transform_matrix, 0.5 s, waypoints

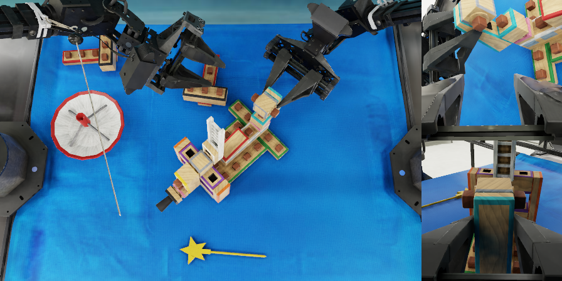R 122 -109 135, -77 64 -1, 64 77 1, 31. L 149 11 168, -30 -84 -45, -42 54 -73, 43. Camera -174 -5 791, 30 2 -95, 2 -100 -2
right matrix: -0.013 0.643 -0.765 0.122 0.003 0.766 0.643 -0.109 1.000 0.006 -0.011 0.135; gripper: 0.031
left matrix: -0.855 -0.422 -0.302 0.149 0.029 0.541 -0.840 0.011 0.518 -0.727 -0.450 0.168; gripper: 0.043

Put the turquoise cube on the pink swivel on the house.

right matrix: -0.017 0.572 -0.820 0.125 -0.008 0.820 0.573 -0.105 1.000 0.017 -0.009 0.137; gripper: 0.000
left matrix: -0.855 -0.421 -0.301 0.149 0.030 0.540 -0.841 0.011 0.517 -0.729 -0.449 0.168; gripper: 0.044
